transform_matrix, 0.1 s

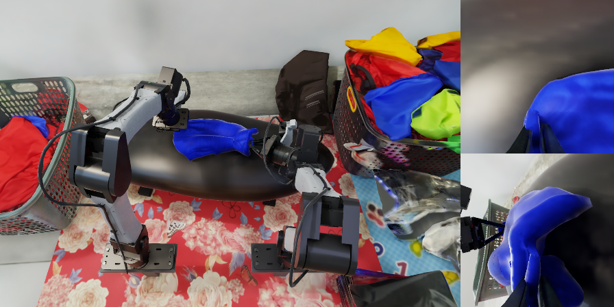R 301 -118 334, 58 75 -32, 8 -45 -89, 9. L 388 128 309, 32 -3 -95, -11 -99 -1, 7. Camera -190 -48 1046, 54 0 -84, 0 -100 0
right matrix: 0.811 0.084 0.579 0.301 -0.487 -0.451 0.748 -0.118 0.324 -0.889 -0.324 0.334; gripper: 0.009
left matrix: 0.940 -0.107 0.325 0.388 -0.103 -0.994 -0.030 0.128 0.326 -0.005 -0.945 0.309; gripper: 0.007

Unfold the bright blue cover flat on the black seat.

right matrix: 0.812 0.082 0.579 0.301 -0.487 -0.452 0.747 -0.118 0.323 -0.888 -0.327 0.333; gripper: 0.000
left matrix: 0.937 -0.110 0.333 0.389 -0.107 -0.994 -0.027 0.130 0.334 -0.010 -0.943 0.308; gripper: 0.000
